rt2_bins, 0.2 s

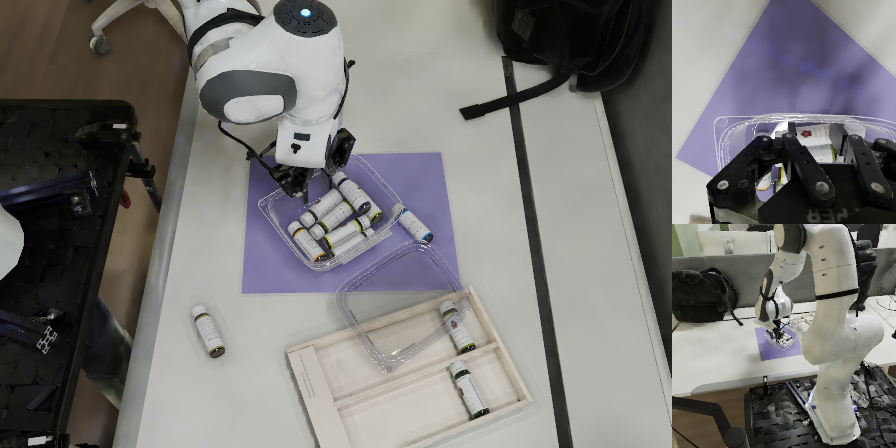R 478 133 45, 0 1 -100, 80 61 0, 42. Camera 525 -445 878, -1 53 -85, 100 2 0

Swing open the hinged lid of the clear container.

0 124 140 128 128 128 129 136
